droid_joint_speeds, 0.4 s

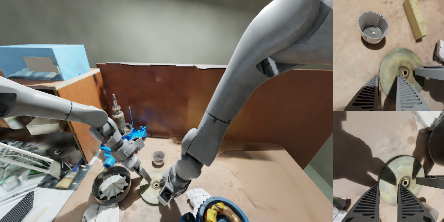R joints 70 3 -149 -126 53 -27 -7, 399 17 29, 28 22 -93, 54 77 34, 49. L joints -53 45 136 -95 -105 37 -13, 465 122 26, -1 -41 -91, -63 -70 33, 48. Base. Camera 44 22 651, 87 -1 -49, -1 -100 0

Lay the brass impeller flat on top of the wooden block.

[0.00, 0.01, 0.00, 0.00, 0.01, 0.00, 0.01, 0.69, 0.00, 0.02, 0.00, -0.01, 0.02, -0.01, -0.01, 0.70, 0.000, 0.000, 0.000]
